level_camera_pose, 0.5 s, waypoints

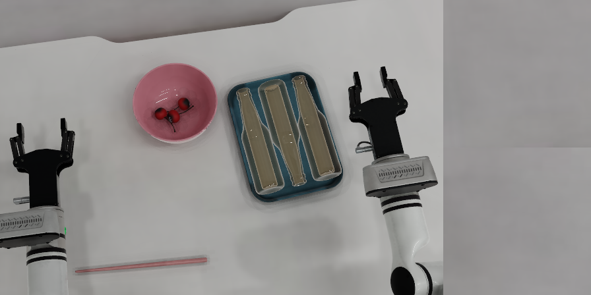R 241 872 405, -13 1 99, 98 -14 13, 36. L -293 907 329, -15 7 99, 99 6 14, 62. Camera 1033, 0 95 31, 100 0 0
R560718351487501599598486513036 L427727332485507599599506514062

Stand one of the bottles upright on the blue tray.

R538720339515547587597478496034
